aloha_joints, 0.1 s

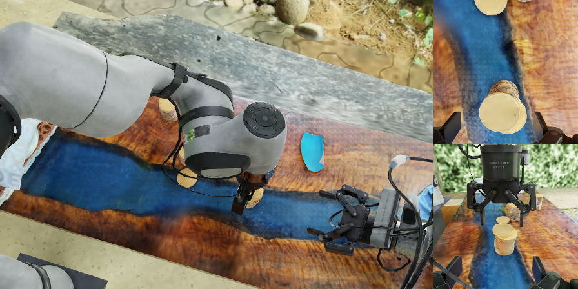R joints -30 14 -1 -150 62 102 -165, 341 -245 117, 11 94 -32, 99 -12 -1, 89. L joints 5 25 -51 -129 29 142 -148, 358 -94 79, -1 0 -100, 98 -18 -1, 90. Camera 59 -101 978, 40 12 -91, 28 -96 0
[0.079, 0.431, -0.890, -2.257, 0.508, 2.470, -2.576, 1.00, -0.518, 0.241, -0.016, -2.623, 1.079, 1.775, -2.876, 0.99]

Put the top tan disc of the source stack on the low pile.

[0.076, 0.416, -0.888, -2.263, 0.507, 2.470, -2.582, 1.00, -0.530, 0.223, -0.010, -2.635, 1.083, 1.770, -2.884, 1.00]
